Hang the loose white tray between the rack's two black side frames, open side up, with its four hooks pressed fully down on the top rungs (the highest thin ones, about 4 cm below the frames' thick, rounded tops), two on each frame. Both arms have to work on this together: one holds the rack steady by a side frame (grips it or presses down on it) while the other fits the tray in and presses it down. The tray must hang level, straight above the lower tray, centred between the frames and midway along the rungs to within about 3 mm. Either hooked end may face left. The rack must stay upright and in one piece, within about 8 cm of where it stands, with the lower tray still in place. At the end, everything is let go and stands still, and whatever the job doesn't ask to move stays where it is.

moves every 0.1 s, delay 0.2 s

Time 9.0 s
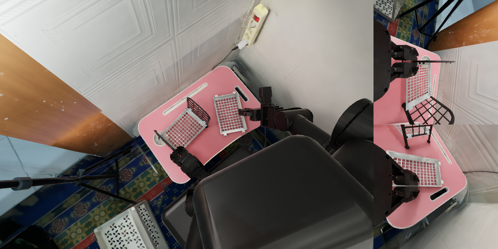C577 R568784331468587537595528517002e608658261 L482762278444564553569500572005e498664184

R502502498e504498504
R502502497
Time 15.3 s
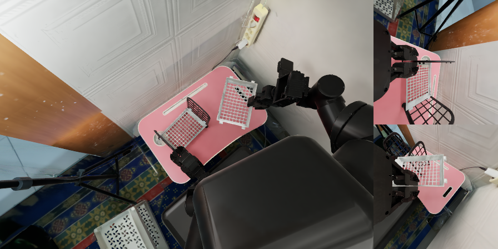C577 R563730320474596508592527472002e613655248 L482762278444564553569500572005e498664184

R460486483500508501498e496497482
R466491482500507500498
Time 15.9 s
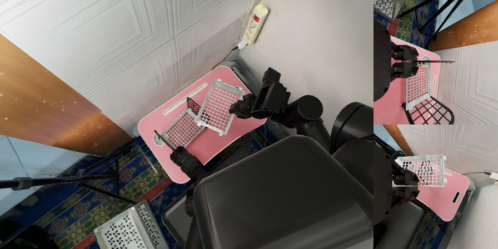C577 R544723311475596512586527457002e607655237 L482762278444564553569500572005e498664184

R475499487498504502498
R474498489498504502498e498502503
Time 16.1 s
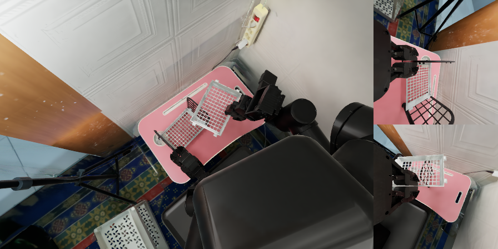C577 R538723307474596510583527452002e606655236 L482762278444564553569500572005e498664184

R470499489497507502498e498503505
R461499482496506504498
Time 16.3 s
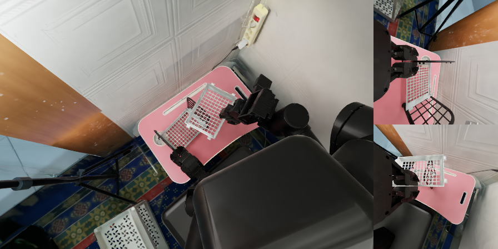C577 R534723306474596510581527448002e605655236 L482762278444564553569500572005e498664184

R474499488497504503498
R475500488497504502498e496503506
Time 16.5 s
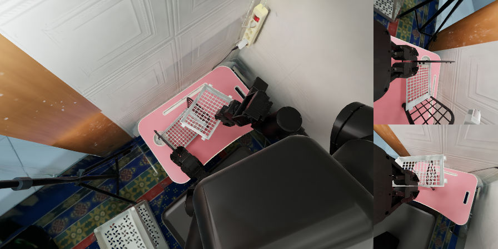C577 R529723303473596509579528445002e604656236 L482762278444564553569500572005e498664184

R471501488497507502498e495505508
R462500482496506503498
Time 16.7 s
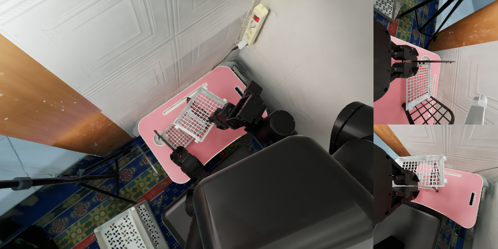C577 R524723301471595508576528442002e602656236 L482762278444564553569500572005e498664184

R474500488497504502498
R475503489498504503498e495505509
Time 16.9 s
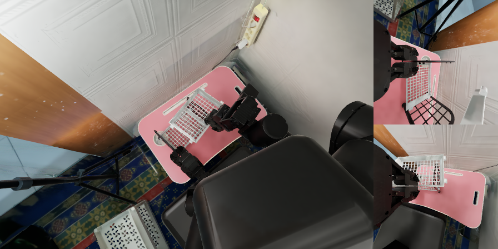C577 R516723298470595507572527436002e600658237 L482762278444564553569500572005e498664184

R472508489497505503498e493505511
R467509485496504503498
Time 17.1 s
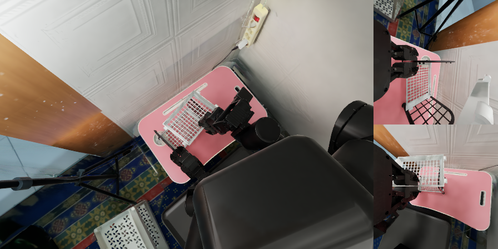C577 R513723296469595507570528435002e598658237 L482762278444564553569500572005e498664184

R475506490498503502498
R486511495498501502498e501504515
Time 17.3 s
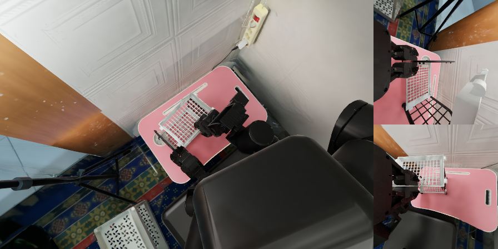C577 R507725294468594506567527431002e597659239 L482762278444564553569500572005e498664184

R492517498e508504521
R496518501499500501498
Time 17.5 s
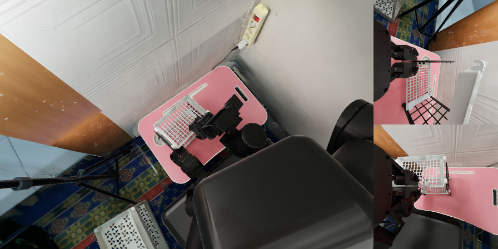C577 R503726292466594504566527430002e595660240 L482762278444564553569500572005e498664184

R494514498
R497511499499500501498e506502517
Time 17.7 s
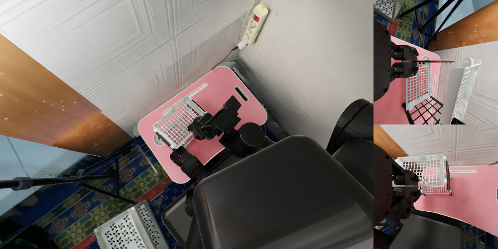C577 R502729292465594503565527429002e596661244 L482762278444564553569500572005e498664184

R497509500e509502522
R498508502
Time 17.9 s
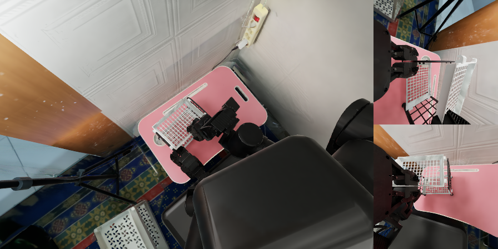C577 R501732291464593502565527429002e597661246 L482762278444564553569500572005e498664184

R496507499499499501498
R497508499e505501517
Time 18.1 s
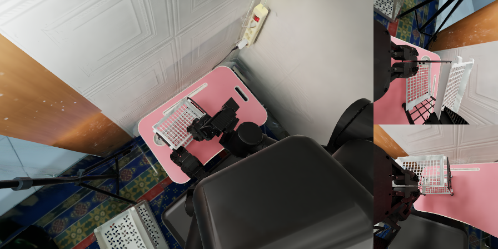C577 R501734291464593502565527429002e598661250 L482762278444564553569500572005e498664184

R498508501e506500521
R498505502
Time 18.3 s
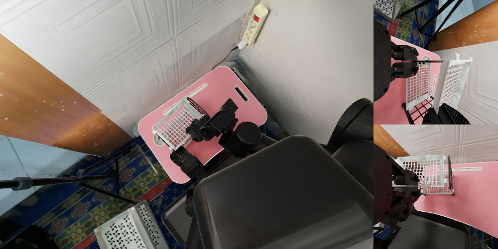C577 R500735291463593501565527429002e598661252 L482762278444564553569500572005e498664184

R497501499
hold
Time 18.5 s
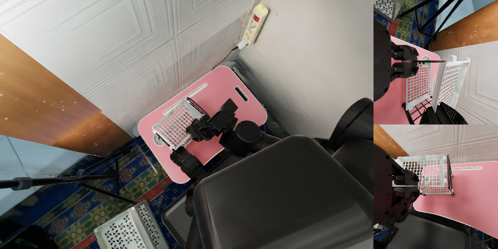C577 R500736291463593501565527429002e600661255 L482762278444564553569500572005e498664184

hold
hold
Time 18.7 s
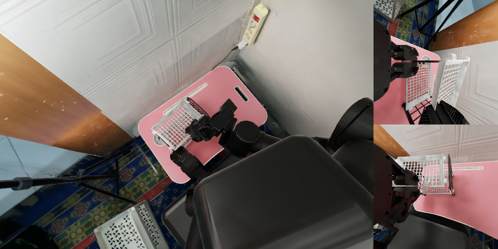C577 R500736291463593501565527429002e600661256 L482762278444564553569500572005e498664184

R503502503
R508503505502501499498
R509503506
R508503505501501499498e509498515
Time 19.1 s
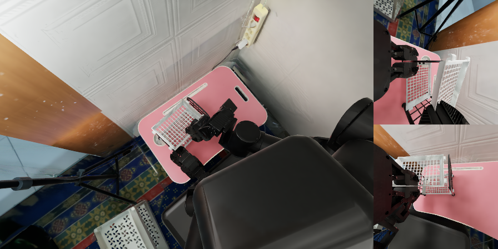C577 R500737292463593501565527429002e600661256 L482762278444564553569500572005e498664184

R505502505e508498518 Le491501504
R502501504502499499498 Le489501505
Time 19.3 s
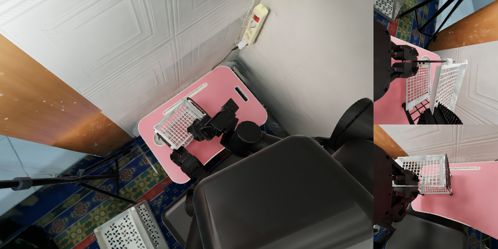C577 R502738292464593502565527429002e601661257 L482762278444564553569500572005e498664184

R499502502 L498501500
R500504503
